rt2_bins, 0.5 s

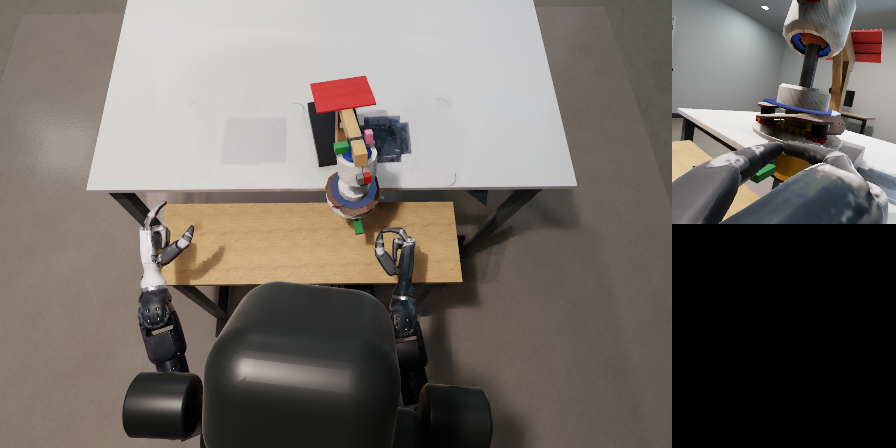R 393 -130 113, 67 72 19, 70 -69 18, 0, tips -2 99 164, 6 127 168, -6 102 117, -26 105 118, -44 107 116. L 389 334 152, 76 -61 23, 58 79 18, 74, tips -6 61 181, -5 152 188, 9 98 122, 27 101 123, 45 104 119. Camera 12 -37 1085, 37 1 -93, 4 -100 0

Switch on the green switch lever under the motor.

0 135 152 112 153 141 127 255 128 128 128 128 128 128 128 128 128 128 128 128 128 128 128 126 141 124 123 130 127 33 128 128 128 128 129 128 128 128 128 128 128 128 128 128 128
